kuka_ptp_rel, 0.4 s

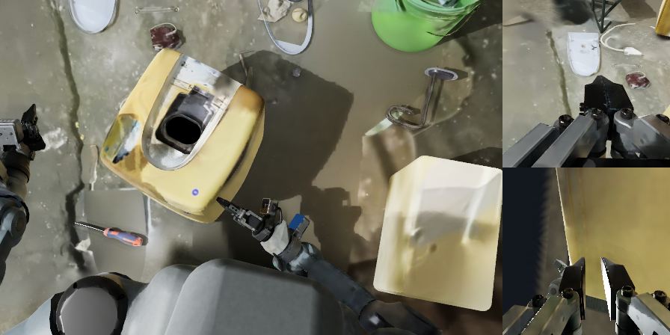R joints -56 69 -41 61 99 -7 -73, 250 130 279, 30 84 45, 15 42 -90, 15. L joints 149 -45 -85 -122 -72 -2 -7, 337 568 433, 88 24 -42, 26 -97 0, 0. Camera 104 17 1443, 20 5 -98, 23 -97 0

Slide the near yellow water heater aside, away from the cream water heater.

R: PTP_REL {A1 -0.20, A2 1.06, A3 -0.48, A4 0.50, A5 -0.21, A6 0.32, A7 0.80}
R: GRIP(15.0)
